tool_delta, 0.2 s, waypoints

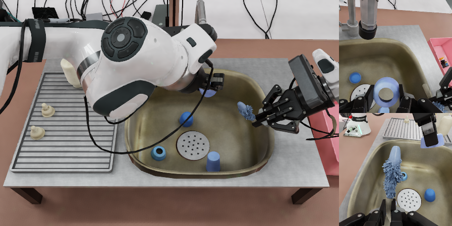R 222 602 384, -75 66 -5, -13 -7 99, 12. L 94 546 451, 46 79 41, 88 -35 -32, 44. Camera 873, 0 83 56, 100 0 0

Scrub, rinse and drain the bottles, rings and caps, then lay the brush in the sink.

R501491434496478514488 L528470537504517538460
